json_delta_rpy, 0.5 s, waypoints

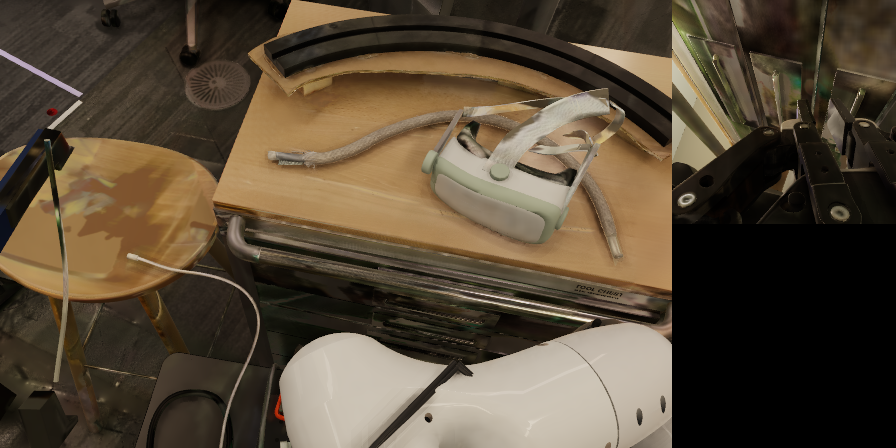R 276 -190 -239, 75 56 34, 36 8 -93, 18. Camera -102 14 794, 51 11 -85, 21 -98 0

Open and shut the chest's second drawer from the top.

{"arm": {"position": {"x": 41.4, "y": 70.9, "z": 39.8}, "rotation": {"roll": 1.3, "pitch": -16.2, "yaw": 3.6}}}
